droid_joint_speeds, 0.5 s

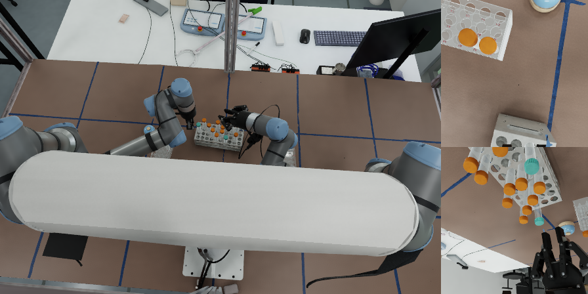R joints 33 -56 103 -40 92 203, 504 0 301, 49 68 -55, -81 58 0, 36. L joints -43 -132 -94 -86 -119 -156, 526 157 155, 3 -4 -100, 99 12 2, 29. Camera -151 -27 1394, 42 3 -91, 7 -100 0

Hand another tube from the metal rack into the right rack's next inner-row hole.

[0.00, 0.00, 0.00, 0.00, 0.00, 0.00, 0.59, 0.00, 0.00, 0.00, 0.01, 0.00, 0.01, 0.67]
